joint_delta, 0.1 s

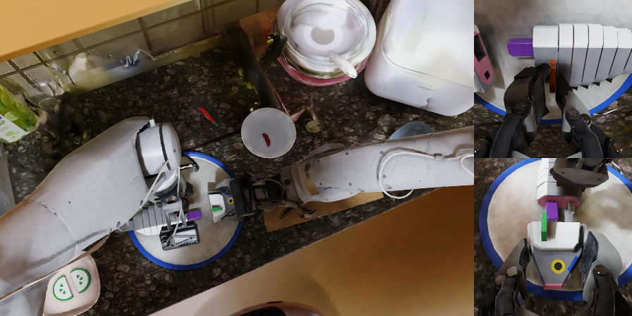R joints 14 -54 -55 -94 -22 -13 -30, 398 -31 50, 16 90 -41, 99 -14 6, 59. L joints -26 -89 51 -70 112 -28 53, 434 64 55, -14 0 -99, 14 99 -1, 6. Camera 238 -5 812, 31 -12 -94, -35 -94 0

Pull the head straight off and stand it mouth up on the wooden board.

R549524486462487501532459 L490504498493499500505494
